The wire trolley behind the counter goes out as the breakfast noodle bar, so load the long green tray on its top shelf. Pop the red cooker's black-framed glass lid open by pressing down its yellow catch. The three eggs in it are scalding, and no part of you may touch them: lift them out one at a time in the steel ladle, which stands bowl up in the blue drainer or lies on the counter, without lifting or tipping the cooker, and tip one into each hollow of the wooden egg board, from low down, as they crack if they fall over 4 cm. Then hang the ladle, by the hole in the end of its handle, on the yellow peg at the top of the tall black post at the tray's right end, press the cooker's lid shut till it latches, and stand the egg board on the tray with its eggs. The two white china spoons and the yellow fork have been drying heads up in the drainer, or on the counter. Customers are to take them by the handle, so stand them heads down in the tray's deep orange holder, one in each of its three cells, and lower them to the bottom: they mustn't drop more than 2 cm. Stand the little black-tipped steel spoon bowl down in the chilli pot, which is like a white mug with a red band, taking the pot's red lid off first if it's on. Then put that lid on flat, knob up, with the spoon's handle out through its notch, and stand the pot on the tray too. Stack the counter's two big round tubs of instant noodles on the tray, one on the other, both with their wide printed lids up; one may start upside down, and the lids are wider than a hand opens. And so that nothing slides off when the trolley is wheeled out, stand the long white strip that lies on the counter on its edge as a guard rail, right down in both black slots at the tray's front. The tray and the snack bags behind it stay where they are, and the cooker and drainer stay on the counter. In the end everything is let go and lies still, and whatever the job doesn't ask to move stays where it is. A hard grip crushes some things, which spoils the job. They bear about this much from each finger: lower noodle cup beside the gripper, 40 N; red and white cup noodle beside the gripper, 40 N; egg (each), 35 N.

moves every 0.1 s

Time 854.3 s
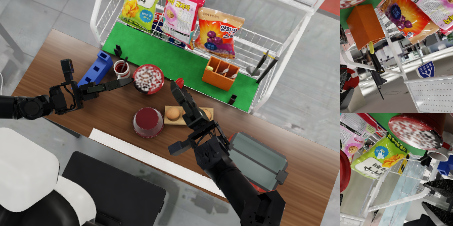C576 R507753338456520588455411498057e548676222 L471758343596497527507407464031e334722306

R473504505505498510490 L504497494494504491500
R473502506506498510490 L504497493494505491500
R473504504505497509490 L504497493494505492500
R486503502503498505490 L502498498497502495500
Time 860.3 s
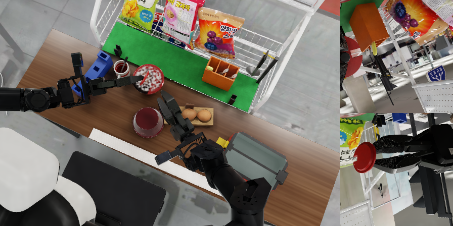C576 R492754330448494585517401503075e546687230 L479757345597502522511408463013e339721310

R502501501479498535500 L484509506512498514490
R502503500478498535500 L484509507512498514490
R502504499478497535500 L484508506512499514490
R502504499478497535500 L484509507512499514490e487491499
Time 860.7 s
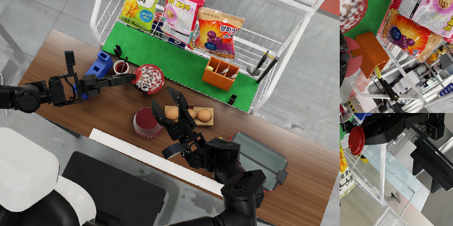C576 R492753331448493585567435535075e543692235 L472762348594520527532421447013e333715311

R498514491485504525500 L484508507512500515490e488491499
R493522484491511515500 L484509506511500515490
R487526479491512513500 L483508508511501515490
R487523480492512513500 L484508507511502515490
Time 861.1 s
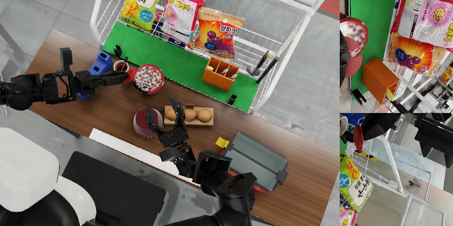C576 R491760326463494593585458531075e541699234 L465767351588536531548440436013e329711311

R488523481493513512516 L484508508511502515490
R487523481494513513516 L484508507511503515490
R485522481495513513513 L484508508510504515490
R486522481495513513506 L483508509509504516490
